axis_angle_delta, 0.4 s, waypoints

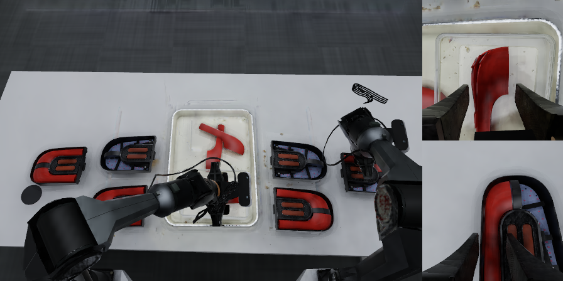R 319 -417 89, 2 -49 -87, -100 6 -6, 31. L 222 -26 58, 21 -29 -93, -98 -1 -22, 54. Camera 1 -2 856, 43 1 -90, 0 -100 -2

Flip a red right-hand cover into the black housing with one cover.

right gripper: 3.2
left position: 0.6 -0.3 -2.3; rotation: 0.91 0.42 0.00 0.9; gripper: 5.5
